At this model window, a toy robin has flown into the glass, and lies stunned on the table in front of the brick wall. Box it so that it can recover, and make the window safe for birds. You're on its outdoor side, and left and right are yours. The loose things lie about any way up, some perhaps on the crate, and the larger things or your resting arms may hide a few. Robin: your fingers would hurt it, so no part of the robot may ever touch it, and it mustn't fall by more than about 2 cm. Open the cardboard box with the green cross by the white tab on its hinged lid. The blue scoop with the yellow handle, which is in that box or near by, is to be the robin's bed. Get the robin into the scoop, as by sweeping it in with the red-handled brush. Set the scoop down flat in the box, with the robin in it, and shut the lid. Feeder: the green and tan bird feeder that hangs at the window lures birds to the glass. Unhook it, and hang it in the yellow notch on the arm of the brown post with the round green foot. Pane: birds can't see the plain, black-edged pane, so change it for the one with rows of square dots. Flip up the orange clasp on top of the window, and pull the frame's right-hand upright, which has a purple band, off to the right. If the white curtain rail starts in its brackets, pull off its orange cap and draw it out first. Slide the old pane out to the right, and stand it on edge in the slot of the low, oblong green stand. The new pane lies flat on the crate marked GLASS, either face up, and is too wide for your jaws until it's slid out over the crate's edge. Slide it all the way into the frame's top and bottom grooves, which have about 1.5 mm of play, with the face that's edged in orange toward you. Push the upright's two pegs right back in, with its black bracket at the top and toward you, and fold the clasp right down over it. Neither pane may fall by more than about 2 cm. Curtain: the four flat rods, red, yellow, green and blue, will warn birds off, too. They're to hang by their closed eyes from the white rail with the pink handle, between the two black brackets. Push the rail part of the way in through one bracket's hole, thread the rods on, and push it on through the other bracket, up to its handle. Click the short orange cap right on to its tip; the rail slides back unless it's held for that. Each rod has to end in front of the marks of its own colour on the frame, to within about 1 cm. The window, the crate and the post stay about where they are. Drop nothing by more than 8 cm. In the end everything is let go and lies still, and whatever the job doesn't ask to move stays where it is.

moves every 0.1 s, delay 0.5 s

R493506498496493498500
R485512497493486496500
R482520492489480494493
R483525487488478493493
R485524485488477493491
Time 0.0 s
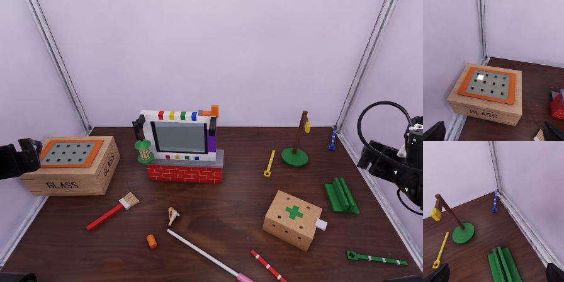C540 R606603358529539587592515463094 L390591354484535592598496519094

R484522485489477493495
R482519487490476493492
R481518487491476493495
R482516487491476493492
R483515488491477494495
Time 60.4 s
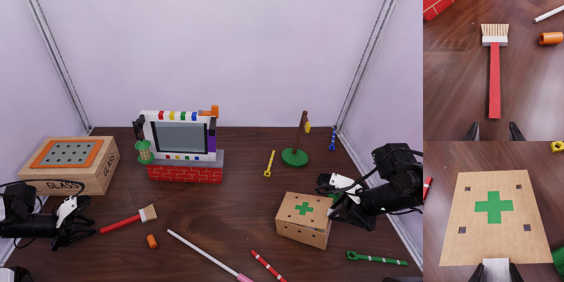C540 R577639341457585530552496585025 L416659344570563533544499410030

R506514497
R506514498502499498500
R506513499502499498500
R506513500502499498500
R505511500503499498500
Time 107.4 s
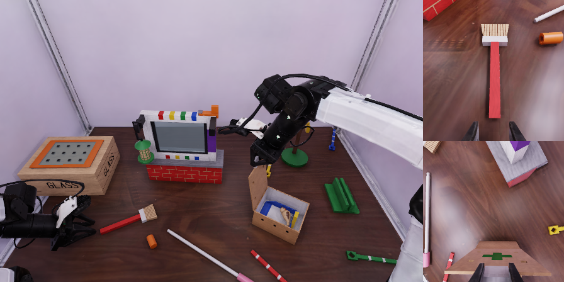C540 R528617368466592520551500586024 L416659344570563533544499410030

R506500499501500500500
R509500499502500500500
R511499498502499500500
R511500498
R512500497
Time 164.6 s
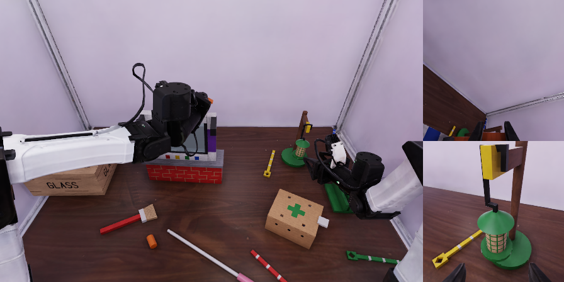C540 R583641398464519591593499537062 L495585398530509595542409495021

L496502499499500497500
L496502499
L496502499
L496502499
L497502499
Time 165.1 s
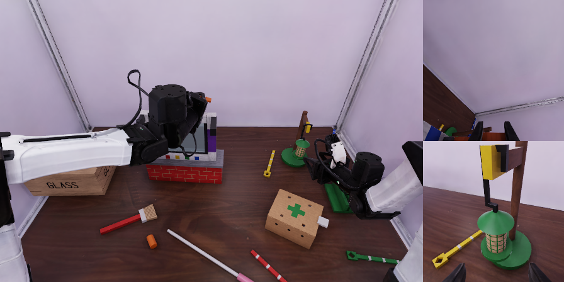C540 R583641398464519591593499537062 L493584398530506595531405496021

L497502499
L498502499
L498502499
hold
hold
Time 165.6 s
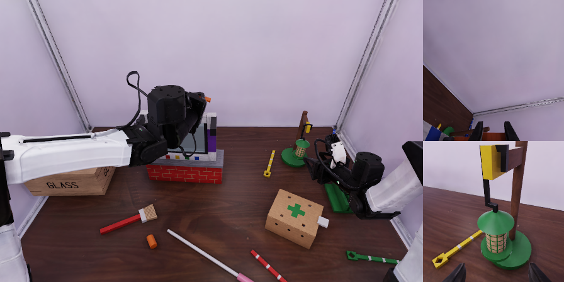C540 R583641398464519591593499537062 L493584398531505595529404496021

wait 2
R486503493497494499500 L500501500499500501513
R473505485495488498500 L500501500499500501513
R467507481494485498500 L501499500500500500509
R459506476493481497496 L501495500
R456506473492480496500 L501494500
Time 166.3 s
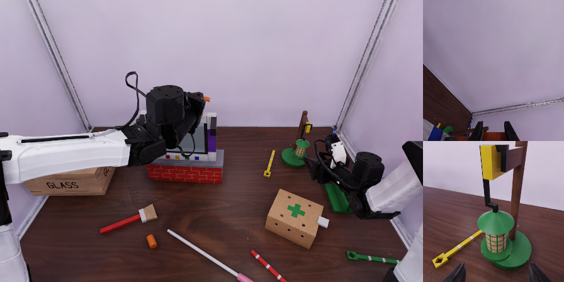C540 R583641398464519591593499537062 L493584398530506595528404497021

R457504472492481496500 L500494500
R457498474494480496500 L498493491502499499500
R457496478495480496500 L496491481502498499500
R457495481495480496500 L493490473503497500500
R454492483495478495494 L496487466506501502500
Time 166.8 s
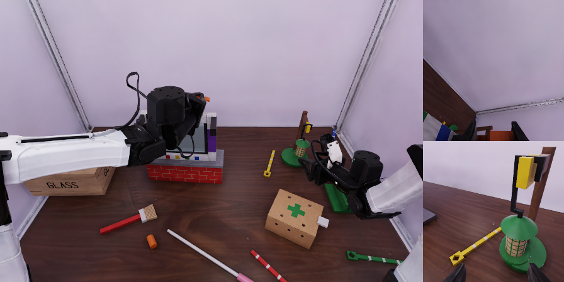C540 R575638393453521586588498548059 L492586398530508595530405498034

R452487486495477495494 L500484464509506504500
R458489489495479495500 L501482471510507504500
R456495491493478495500 L494483480514508507500
R453501493490476494500 L489487486516509510500
R460504495490480494500 L489492490515508509500
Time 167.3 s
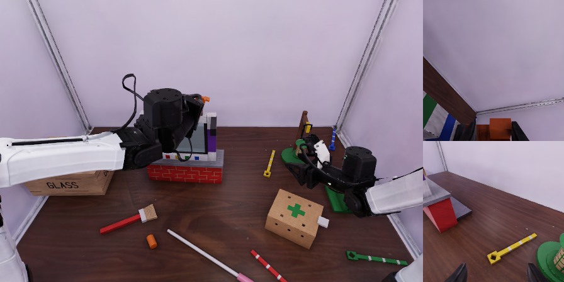C540 R561634386438524575577496564058 L491586393529508595531405498034

R459505496489479494493 L490494491516509511500
R459507494488478493493 L489495492517510512500
R464506495489480494500 L490495492515509511500
R460502494490478494500 L490495490516510512500
R459503492489477494500 L490495488518511512500
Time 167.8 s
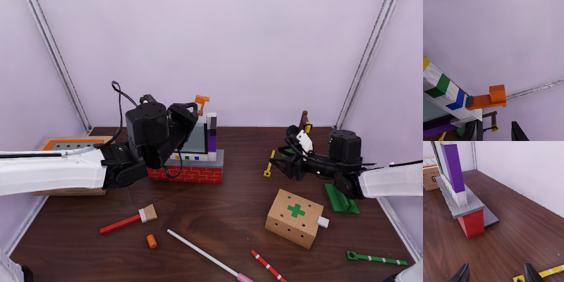C540 R544625386422528557557493582054 L487587383538503593542410486034

R464504492489479494500 L492496489516510510500
R462502492490479494500 L491497489516510511500
R463501491489479494500 L492495489517511512500
R466500492490481495500 L492495489516510511500
R467497496492482496500 L490498488518511513500
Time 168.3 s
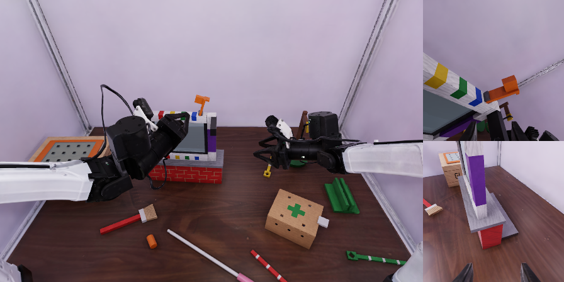C540 R531622388415535538539495592047 L482592380546499589554421471034

R469496497492483497500 L489500486519512515500
R474494503494486498500 L486505484520514517505
R478494503496489499500 L485505483522515518505
R487502496495492499500 L486504482523516518500
R492506492494493499500 L488505481523517519500
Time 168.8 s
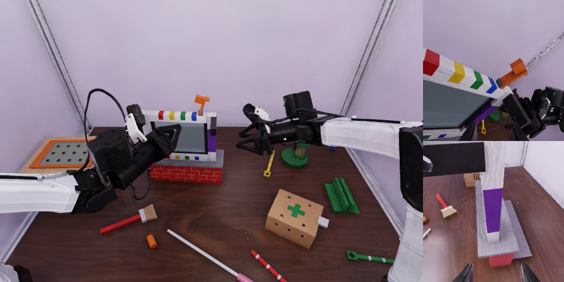C540 R519617391411540522522495597047 L477596377555498584562434458034

R494509490494494500500 L488505480523517519500
R493508490494494500500 L488505480523517520500
R493507491494495500500 L487506481522516519500
R493508491494495500500 L488506483520515517500
R494507493495496500500 L491506486516513513500
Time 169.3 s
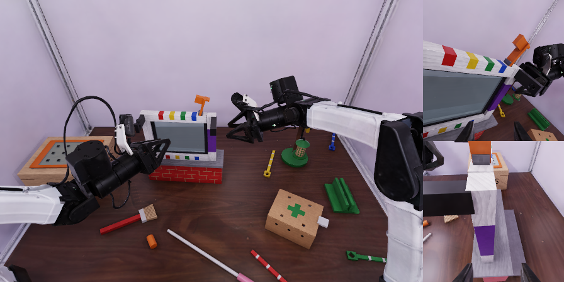C540 R512612396410541515513493599047 L468605373567499574568459439038

R496504494497497500500 L493506489512510510500
R499500497 L495505492509508508500
R500497499 L495504494507506506500
R500497501 L494503496506504505500
L495505497504503504500
